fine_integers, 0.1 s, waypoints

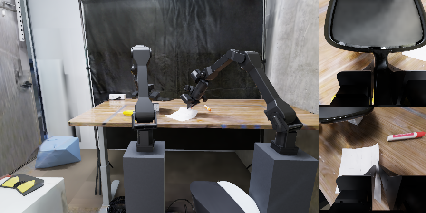R 474 40 51, 38 41 -83, 66 -75 -6, 7. L 477 285 62, 37 -27 -89, -55 -84 3, 11. Camera -634 166 301, 97 5 -22, 5 -100 -1
47407,4015,5130,-26093,-9582,-7562,680,47658,28500,6185,27864,-8160,6608,1052

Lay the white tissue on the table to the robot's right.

47587,4082,7242,-26038,-8674,-7716,0,46744,26859,6982,27987,-8397,6235,0
